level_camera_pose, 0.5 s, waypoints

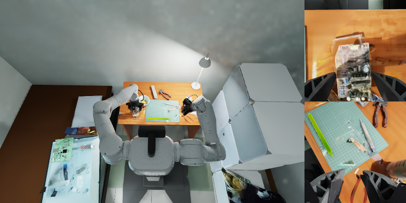R 234 1166 582, -38 88 28, 60 0 80, 31. L -169 1270 634, -1 99 -17, -100 0 4, 56. Camera 1301, -2 87 50, 100 2 0
R559791395462588528560500580031 L458818408499599483400500504056

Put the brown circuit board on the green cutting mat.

R559792395462588528560500580032 L477808403508599485412500452015
